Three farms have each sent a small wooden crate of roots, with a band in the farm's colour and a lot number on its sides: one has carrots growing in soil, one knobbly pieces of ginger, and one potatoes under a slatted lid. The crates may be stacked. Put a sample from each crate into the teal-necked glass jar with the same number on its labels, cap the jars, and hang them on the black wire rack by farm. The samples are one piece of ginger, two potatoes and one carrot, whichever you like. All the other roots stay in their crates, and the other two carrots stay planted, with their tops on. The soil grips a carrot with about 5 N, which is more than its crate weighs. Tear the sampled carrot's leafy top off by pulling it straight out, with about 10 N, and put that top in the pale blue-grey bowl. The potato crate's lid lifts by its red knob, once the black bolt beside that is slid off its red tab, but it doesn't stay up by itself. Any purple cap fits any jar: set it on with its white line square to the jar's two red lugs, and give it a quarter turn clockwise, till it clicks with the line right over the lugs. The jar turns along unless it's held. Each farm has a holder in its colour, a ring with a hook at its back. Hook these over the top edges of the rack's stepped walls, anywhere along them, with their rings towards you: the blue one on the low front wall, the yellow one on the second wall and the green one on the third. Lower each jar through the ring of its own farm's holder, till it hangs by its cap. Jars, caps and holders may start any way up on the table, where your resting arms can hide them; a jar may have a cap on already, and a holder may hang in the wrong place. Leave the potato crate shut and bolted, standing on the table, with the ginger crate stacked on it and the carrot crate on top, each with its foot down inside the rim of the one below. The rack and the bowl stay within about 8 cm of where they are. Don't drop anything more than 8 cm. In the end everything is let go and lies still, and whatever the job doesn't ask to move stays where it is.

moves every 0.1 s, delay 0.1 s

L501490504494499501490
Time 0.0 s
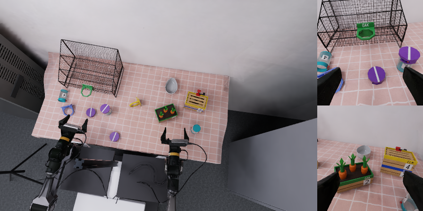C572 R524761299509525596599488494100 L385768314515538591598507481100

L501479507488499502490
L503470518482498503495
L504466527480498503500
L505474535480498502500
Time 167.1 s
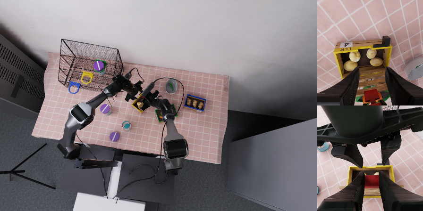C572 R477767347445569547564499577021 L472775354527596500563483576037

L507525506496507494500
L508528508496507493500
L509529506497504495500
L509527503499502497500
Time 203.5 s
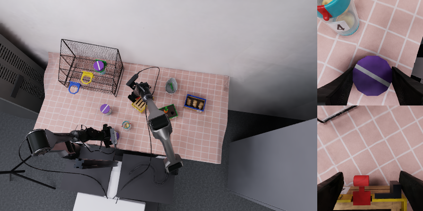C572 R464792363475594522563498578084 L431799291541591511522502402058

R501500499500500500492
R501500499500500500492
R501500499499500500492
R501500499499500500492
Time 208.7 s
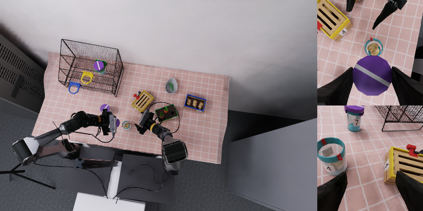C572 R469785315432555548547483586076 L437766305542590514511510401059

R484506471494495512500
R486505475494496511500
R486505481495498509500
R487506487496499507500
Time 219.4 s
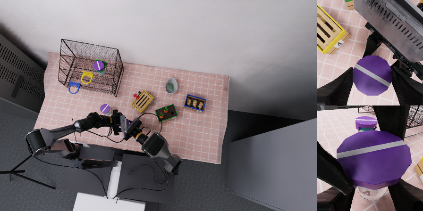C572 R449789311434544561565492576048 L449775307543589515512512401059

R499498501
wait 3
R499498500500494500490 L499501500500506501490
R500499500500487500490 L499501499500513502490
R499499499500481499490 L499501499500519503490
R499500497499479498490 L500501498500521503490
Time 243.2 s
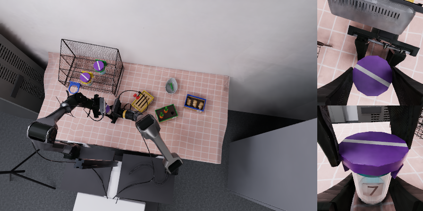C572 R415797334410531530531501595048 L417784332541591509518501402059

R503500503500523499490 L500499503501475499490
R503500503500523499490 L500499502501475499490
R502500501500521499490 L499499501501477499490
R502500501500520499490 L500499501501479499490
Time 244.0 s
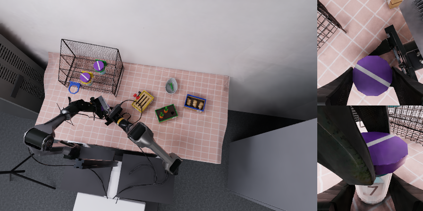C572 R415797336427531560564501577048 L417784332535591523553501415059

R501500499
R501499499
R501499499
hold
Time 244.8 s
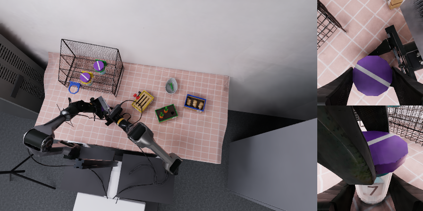C572 R416798335427531561564500577048 L417783332534591524554502416059

L499490501
L500489502
L500489503
L500489503
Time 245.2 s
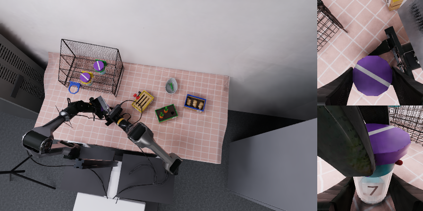C572 R416798335427531561564499577048 L417781331534591524554502416059

L500488503
L500487503
L500489504
L500493504
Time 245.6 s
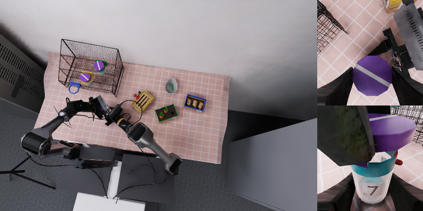C572 R416798335427531561564499577048 L417778331534591524554502416059

L500495504
L500496504
L500496505
L500496505
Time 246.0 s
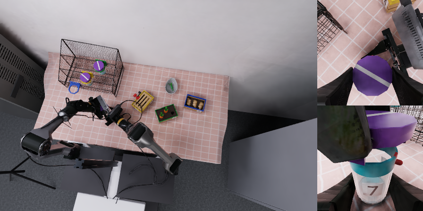C572 R416798335427531561564499577048 L417778331534591523554501416059

L499497504
L499498502
hold
hold
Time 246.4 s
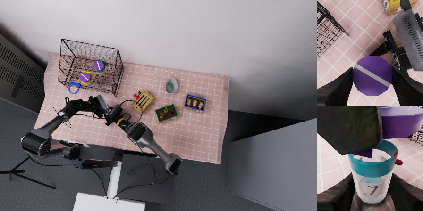C572 R416798335427531561564499577048 L418777332535591524554502416059

hold
R500500500500500500518
R500500500500500500518
R500500499500500500516
hold
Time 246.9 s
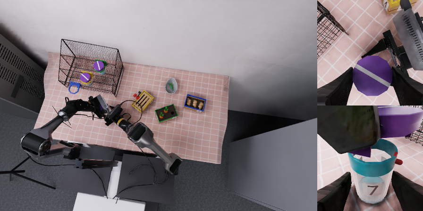C572 R416798335427531561564499577064 L418777332535591524553502416059

R511495491 L496491495
R522490482 L492481490
R523489481 L492480489
R526484491500501499500 L486488480
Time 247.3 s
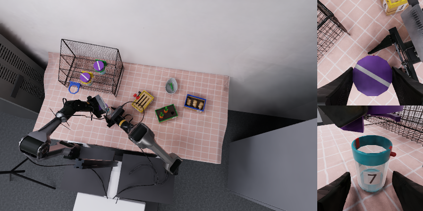C572 R421796331427532561564499577065 L416772330535590525553503415059

R530480500499503498500 L481496472
R533478505499505497500 L477501467
R534484515496507495500 L476507464
R533491523494508493500 L477509464
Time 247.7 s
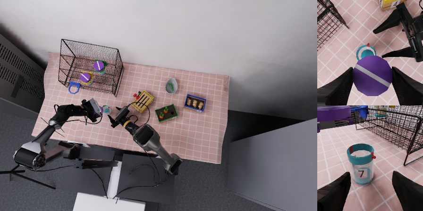C572 R430788332431533564568499574065 L410770321535590526554503416059

R533495529493509492500 L478509464
R523498521495506493500 L485508474
R522498522495506494500 L487508476
R524496525494507494500 L486508476497500500490
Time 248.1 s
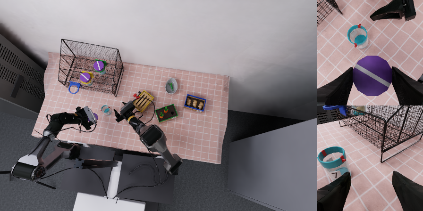C572 R439786339439541568574499567065 L403771313534590526554504416059

R530494531493509494500 L484509473497500499490
R523496523495507495500 L489508478497501499490
R524496522495507495500 L492508480497501499490
R527496523494507495500 L493507481
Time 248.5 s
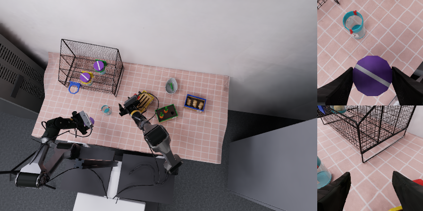C572 R447784347448548571580499560065 L399772306534591525553504415059

R534493528493509494500 L492507480
R526494521495507496500 L495507483
R527494519494507496500 L497507486
R530494520494507496500 L497506488
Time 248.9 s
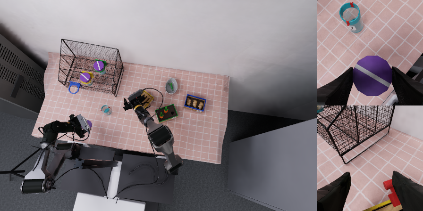C572 R458782356458555572586499551065 L395773302534590527554505416059

R536492523493509495500 L496506487
R527493517495506496500 L498505489
R529493515494506496500 L501505492
R533492516493507496500 L503504494
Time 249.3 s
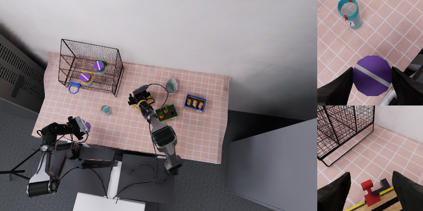C572 R467779362466560572590498544065 L394773301533590527554505416059

R540490518492509495500 L504504495
R531492513494507496500 L504504496
R532493511494507495500 L503504496
R535493510493507495500 L503503497
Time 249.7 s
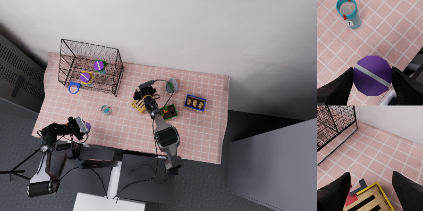C572 R476777366473565571593499537065 L394774300534590526554504416059

R542490511492508494500 L502502498
R533491508494506496500 L501501499
R534492506493506496500
R537492504492507497500
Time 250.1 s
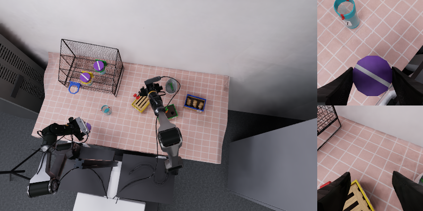C572 R487774369482571568596497529065 L395774300535590526554503416059

R543490504491509496500
R533492503493506497500
R534492501493507497500
R538493498492508497500
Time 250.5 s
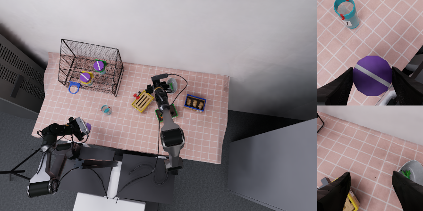C572 R498772371489576564598496521065 L395774300535590526554503416059

R545491497490509497500
R535492498492507498500
R535493496492507498500
R537494493491508499500
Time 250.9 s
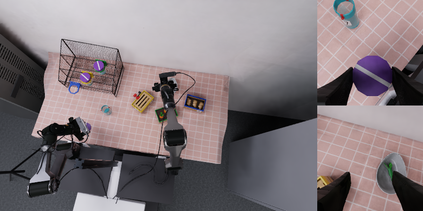C572 R510769371496581558599496512065 L395774300535590525554503416059

R544494491489509499500
R533495492492507499500
R532496490491506499500
R535497487490507500500
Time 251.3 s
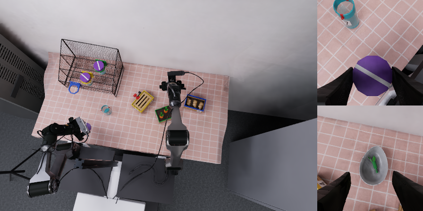C572 R521767369502586551600496504065 L395774300535590525554503416059

R542496485489509500500
R533499488491507500500
R532501485490507501500
R534503482489507501500
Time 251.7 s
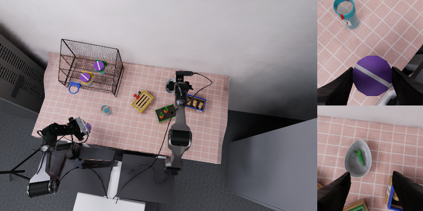C572 R533765365506590544600496495065 L395774300535590525554503416059

R540503479488509502500
R530503484490507501500
R529506482490507502500
R531508479489507503500
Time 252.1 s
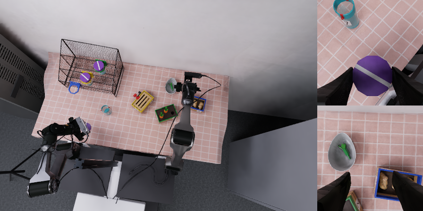C572 R543765361508593535599496486065 L395774300535590525554503416059

R534510476489508503500
R533514475488508503500
R528516477489507503500
R523516480490506504500
